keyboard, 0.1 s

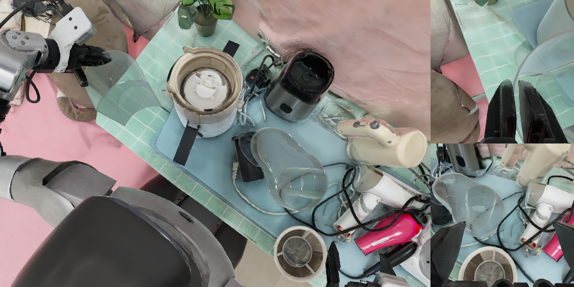R 241 544 -87, 18 58 79, 97 3 -24, 80. L -223 582 290, 57 76 31, 51 -4 -86, 6. Camera 765, 0 98 19, 100 0 0

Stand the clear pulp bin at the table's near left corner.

L> a3 f1 s5 e1 x6
